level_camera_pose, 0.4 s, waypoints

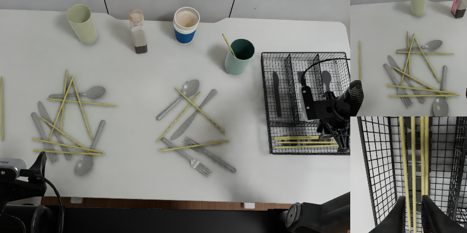R 413 774 230, 1 98 -18, 3 18 98, 14. L -297 578 119, 1 56 83, 100 4 -3, 100. Camera 845, 2 94 33, 100 -2 0
R603694307501598482503518598014 L426645280501556583600504497100

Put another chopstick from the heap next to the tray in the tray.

R563691317496600494542508590014
